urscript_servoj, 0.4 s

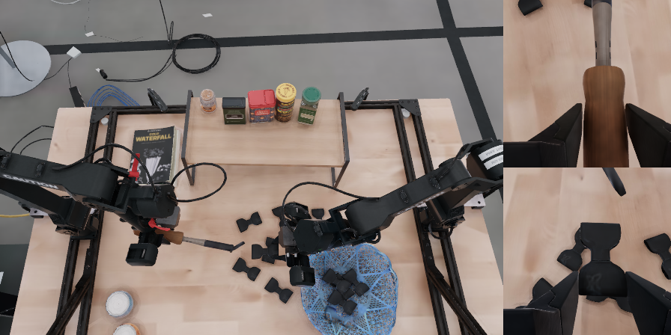R joints 17 95 56 -9 11 12, -92 -38 107, -1 68 -73, 100 1 0, 32. L joints -11 67 54 -56 5 -4, -64 213 156, -15 -34 -93, -98 14 11, 30. Camera -306 22 1033, 42 0 -91, -2 -100 0
servoj([0.2947, 1.6540, 0.9717, -0.1540, 0.1933, 0.2063]) # right
rq_move(153) # right
servoj([-0.1891, 1.1770, 0.9464, -0.9806, 0.0923, -0.0760]) # left
rq_move(159) # left

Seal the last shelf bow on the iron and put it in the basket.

servoj([0.4884, 1.3351, 0.6983, -0.2021, 0.0945, 0.1035]) # right
rq_move(188) # right
rq_move(255) # left
